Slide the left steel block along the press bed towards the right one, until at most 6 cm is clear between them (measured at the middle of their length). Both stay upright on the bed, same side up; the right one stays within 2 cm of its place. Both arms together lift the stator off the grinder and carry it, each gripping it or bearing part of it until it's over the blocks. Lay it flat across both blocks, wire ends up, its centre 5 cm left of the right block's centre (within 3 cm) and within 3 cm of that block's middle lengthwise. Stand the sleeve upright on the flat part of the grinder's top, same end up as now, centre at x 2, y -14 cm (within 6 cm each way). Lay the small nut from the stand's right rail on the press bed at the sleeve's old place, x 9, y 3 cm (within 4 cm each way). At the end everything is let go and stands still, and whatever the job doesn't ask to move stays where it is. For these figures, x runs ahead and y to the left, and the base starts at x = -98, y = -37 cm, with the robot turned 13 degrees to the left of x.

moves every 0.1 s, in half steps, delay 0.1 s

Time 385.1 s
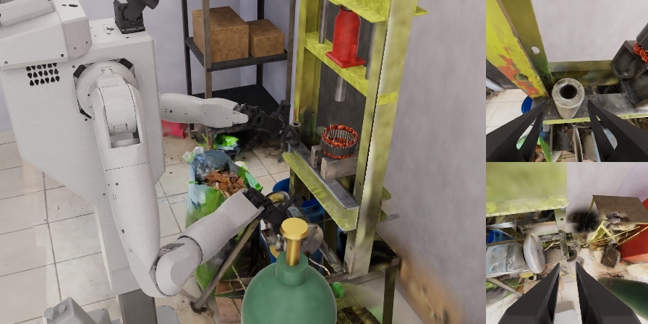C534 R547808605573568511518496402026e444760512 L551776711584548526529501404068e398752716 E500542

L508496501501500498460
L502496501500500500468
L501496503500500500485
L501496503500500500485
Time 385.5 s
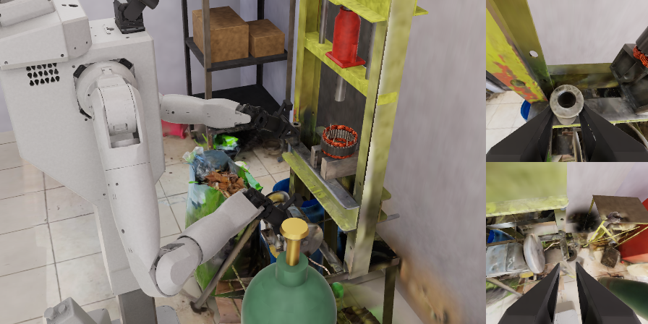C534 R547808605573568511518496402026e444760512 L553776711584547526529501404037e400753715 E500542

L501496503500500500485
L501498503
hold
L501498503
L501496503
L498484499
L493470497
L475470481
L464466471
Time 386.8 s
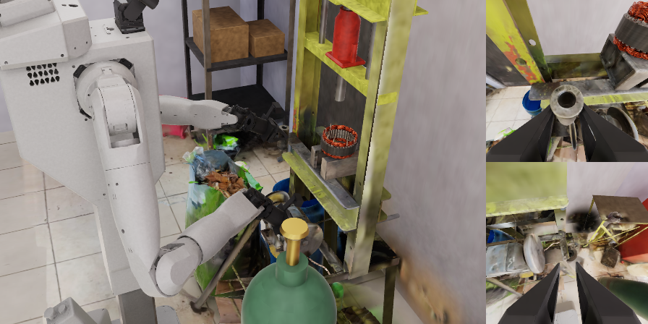C534 R547808605573568511518496402026e444760512 L539775701583551525528501404037e390754714 E500542

L480518438501502492490e476526458
L497530432499504491490
L519546426499508493490
L534554432499508493490
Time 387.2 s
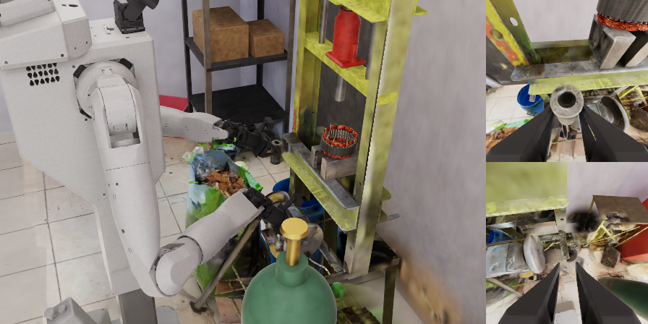C534 R547808605573568511518496402026e444760512 L534785688583551522525502403037e385758708 E500542

L544558438501506492490e535526445
L551552437500506489490e541524441
L551546438499504491490
L546546439499506493490
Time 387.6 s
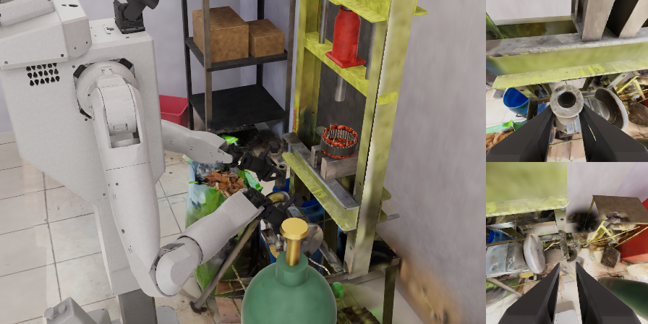C534 R547808605573568511518496402026e444760512 L539803675584551518519502402037e390763698 E500542

L544538460499504491490
L542534476500502489490
L537526489500498489490
L533522492499498491490
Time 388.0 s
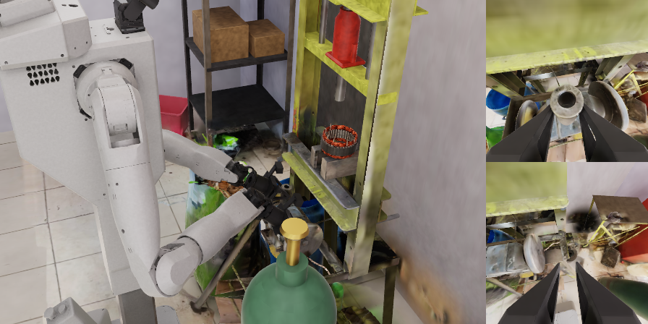C534 R547808605573568511518496402026e444760512 L543818667585551515516501401037e396765691 E500542

L530510490499500491490
L528500490499500491490e517506474
L523494492501500492490e511504478
L514500493
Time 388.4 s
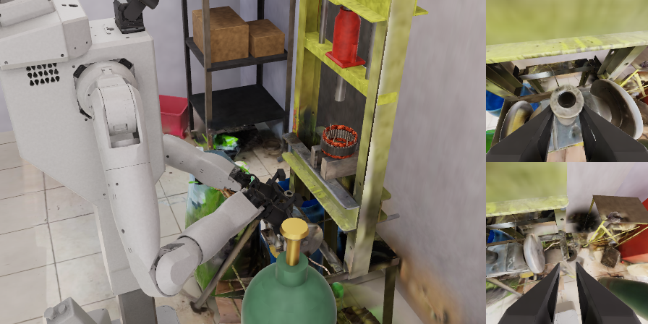C534 R547808605573568511518496402026e444760512 L546824667586550515517501401037e399766688 E500542

L507504492
L505506493
L504504495
L501502496
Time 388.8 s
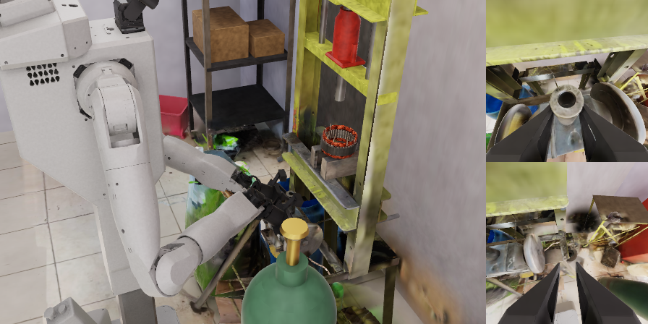C534 R547808605573568511518496402026e444760512 L547824667587547516517501402037e400766686 E500542

L501502496
L501502496
L501502496
L501502496
L499502497
hold
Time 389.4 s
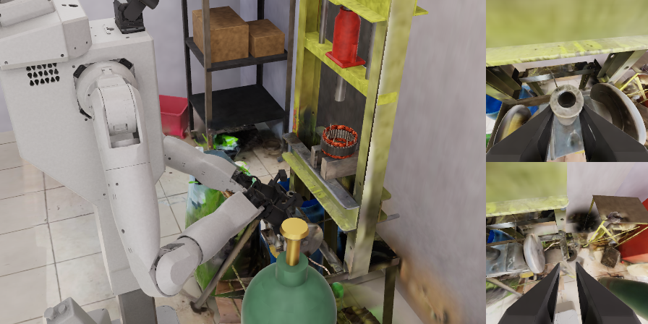C534 R547808605573568511518496402026e444760512 L548824667587547516517501402037e400766686 E500542

hold
R507520503 L501502498498500499514
R517542507499500504500 L499502497500500500510
R535576510496502509500e499524560 L499502497500500500532
R541598521497502512500e501532582 L501498498500500500525
